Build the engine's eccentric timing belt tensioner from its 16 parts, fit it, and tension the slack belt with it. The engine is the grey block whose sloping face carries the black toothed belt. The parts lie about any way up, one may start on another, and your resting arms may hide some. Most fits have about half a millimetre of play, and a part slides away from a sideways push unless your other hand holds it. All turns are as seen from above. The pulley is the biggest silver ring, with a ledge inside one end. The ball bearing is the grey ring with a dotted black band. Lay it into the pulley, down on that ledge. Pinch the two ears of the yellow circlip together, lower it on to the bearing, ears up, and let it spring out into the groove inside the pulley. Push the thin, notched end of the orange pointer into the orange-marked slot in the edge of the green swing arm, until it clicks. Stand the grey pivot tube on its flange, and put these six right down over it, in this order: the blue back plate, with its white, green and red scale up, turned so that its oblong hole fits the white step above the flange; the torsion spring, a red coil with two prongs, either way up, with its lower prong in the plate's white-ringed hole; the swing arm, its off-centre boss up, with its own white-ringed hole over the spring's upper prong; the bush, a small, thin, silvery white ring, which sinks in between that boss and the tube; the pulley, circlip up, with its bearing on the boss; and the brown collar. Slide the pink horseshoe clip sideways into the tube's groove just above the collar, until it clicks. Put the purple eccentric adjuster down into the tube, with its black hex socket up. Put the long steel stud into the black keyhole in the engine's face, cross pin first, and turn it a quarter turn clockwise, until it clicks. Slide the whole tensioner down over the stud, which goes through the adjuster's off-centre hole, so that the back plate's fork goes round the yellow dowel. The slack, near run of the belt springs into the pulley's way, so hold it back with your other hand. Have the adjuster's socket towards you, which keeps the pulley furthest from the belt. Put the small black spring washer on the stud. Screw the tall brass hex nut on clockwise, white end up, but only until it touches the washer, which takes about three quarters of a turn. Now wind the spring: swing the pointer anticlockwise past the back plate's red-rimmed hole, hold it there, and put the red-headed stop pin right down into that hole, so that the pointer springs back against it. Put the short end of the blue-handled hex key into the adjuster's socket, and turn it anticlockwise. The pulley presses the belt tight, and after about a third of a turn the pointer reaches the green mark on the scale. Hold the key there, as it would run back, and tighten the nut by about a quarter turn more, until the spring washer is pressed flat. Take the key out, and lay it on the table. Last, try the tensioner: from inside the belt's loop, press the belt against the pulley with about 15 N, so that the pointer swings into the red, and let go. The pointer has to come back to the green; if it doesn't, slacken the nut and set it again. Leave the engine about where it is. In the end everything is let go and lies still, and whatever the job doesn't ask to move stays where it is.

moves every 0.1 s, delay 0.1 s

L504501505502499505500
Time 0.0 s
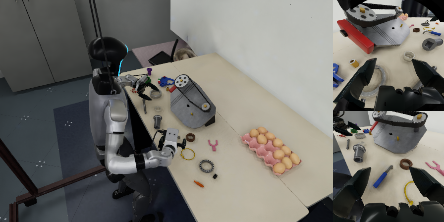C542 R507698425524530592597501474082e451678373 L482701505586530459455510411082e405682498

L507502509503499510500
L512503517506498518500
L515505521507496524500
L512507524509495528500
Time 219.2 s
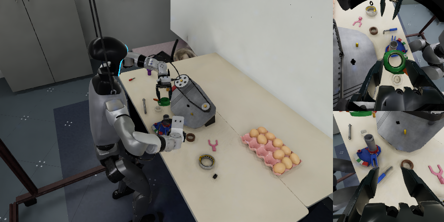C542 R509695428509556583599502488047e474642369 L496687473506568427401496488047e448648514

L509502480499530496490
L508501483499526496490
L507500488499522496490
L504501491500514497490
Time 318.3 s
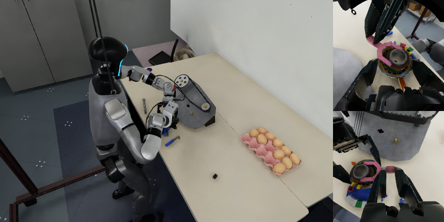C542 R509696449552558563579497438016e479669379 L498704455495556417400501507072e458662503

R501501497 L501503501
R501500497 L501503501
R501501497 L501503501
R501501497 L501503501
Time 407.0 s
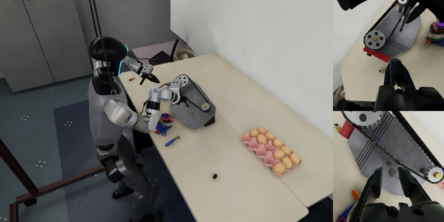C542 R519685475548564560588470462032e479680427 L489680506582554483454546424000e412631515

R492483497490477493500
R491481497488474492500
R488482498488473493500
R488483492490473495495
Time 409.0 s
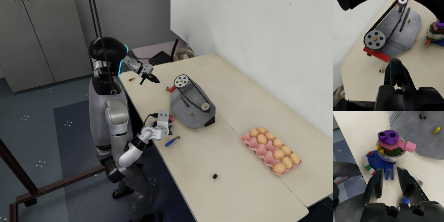C542 R495703444510560580599501487028e455690389 L489680506582554483454546424000e412631515

R498502498
R498502498
R499502498
R499502498
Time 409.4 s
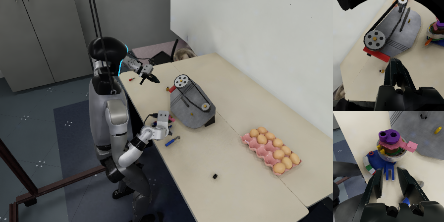C542 R494703444510560580599501487028e454690389 L489680506582554483454546424000e412631515

R499502498
R499501498
R499501498
R499501498
R499501498
R499501498
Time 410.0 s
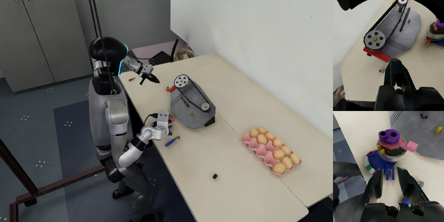C542 R494703444510560580599501487028e454690389 L489680506582554483454546424000e412631515

R499501498
hold
hold
hold
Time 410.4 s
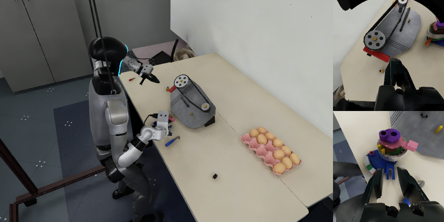C542 R494703444509560580599502487028e454690389 L489680506582554483454546424000e412631515

R501506502
R503511504
R502514507
R501513507
R500511506
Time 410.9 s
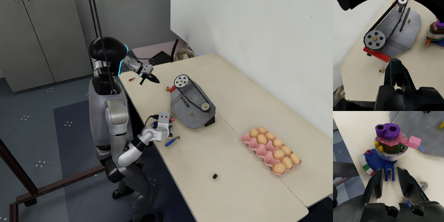C542 R495707445510560580599502486028e453690390 L489680506582554483454546424000e412631515

R500509505
R500506503
R500503502
hold
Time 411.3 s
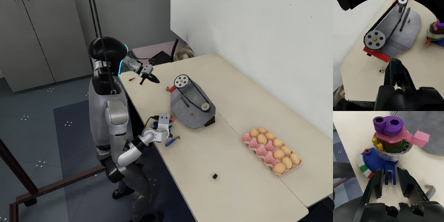C542 R495709446509559580599502487028e453690391 L489680506582554483454546424000e412631515

hold
hold
hold
hold
R500500500500500500471
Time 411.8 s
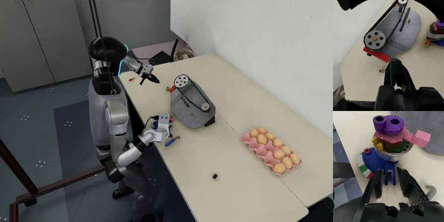C542 R495709447509560580599502487028e453691391 L489680506582554483454546424000e412631515

R500500500500501500471
R500500500500501500480
R500500500500500500480
R500500500500500500480
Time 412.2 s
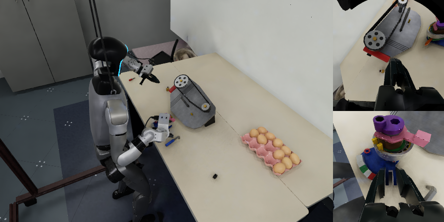C542 R495709447510559580599502487020e453691391 L489680506582554483454546424000e413632515

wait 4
R500492500 L506498495501503501500
R500485500 L513495491502505502500
R501478501500497497490 L521492486505508503500
R502474503501493493490 L524491485508510504500
R504472506501486487490 L521494489508508504500
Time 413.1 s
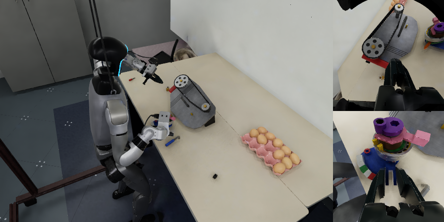C542 R495706446509561579599501487020e456690390 L495677501580555477448546428000e415640518

R507471507502482482490 L515498495507505505500
R508468509505478479490 L506504501505501505500
R508467510507477479490 L502503502503500503500
R509465510509478479490e521489493 L499502502
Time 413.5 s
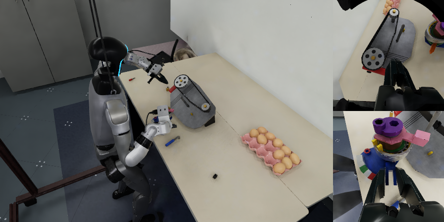C542 R497697448503558582598482509020e462688388 L500676498576559474441548435000e423647520

R509464509511480480490e521488493 L501499501
R509467509512484484490 L501498500
R510469509513488487490 L501498500
R513477508508494492490 L501498500
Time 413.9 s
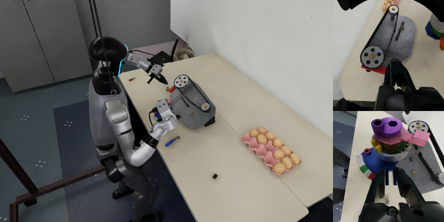C542 R500687451495549587588460527020e469685387 L500677498576561475440547435000e423647520

R515484508505498496490 L502498501
R511490506503500498490e513492499 L502498501
R505494503e507493496 L502498500
R502494502 L501498500
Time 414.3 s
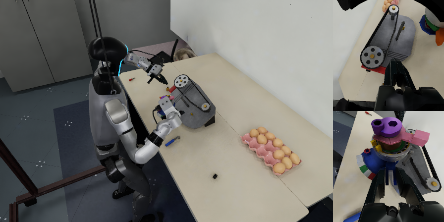C542 R503683453494546589585455529020e472683388 L500677498576561475440547435000e423647520

R502493502 L501498500
R503493501 L501498500
R503493501 L501498501
R503493501 L501498501
R503493501 L501498500
R503493501 L501498501
R503493501 L501498501
R503494500 L501498501
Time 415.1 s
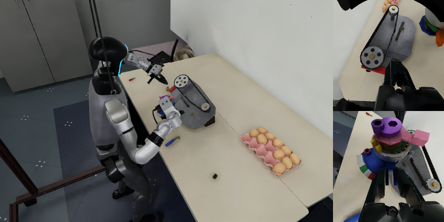C542 R503683454493545589585455529020e473682388 L500677498576560475440547435000e423647520

R502496500 L501498501
R501498500 L501498501
R501498500 L501498501
L501498501
L501498501
L501498500
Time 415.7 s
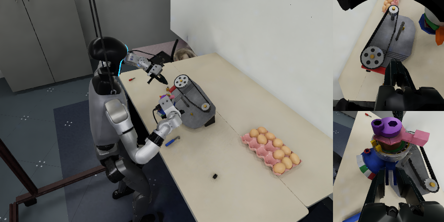C542 R504682454494544590585455528020e473682388 L500677498576560475440548435000e423647520

R501498500
hold
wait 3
R507496504 L500495496501502500500
R514492508 L499491491502503501500
